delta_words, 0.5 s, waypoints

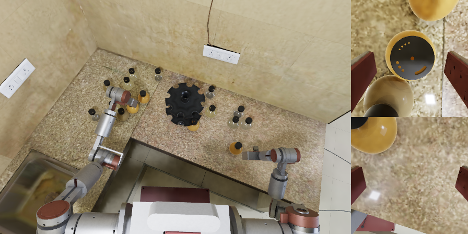R 465 1189 329, 1 97 25, 100 0 -2, 84. L -270 1190 677, 14 94 32, 93 -1 -38, 64. Camera 1300, 2 90 44, 100 -2 0

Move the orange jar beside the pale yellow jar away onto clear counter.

R right 0 L right 6 down 13 away 4 tipaway 0 close 21
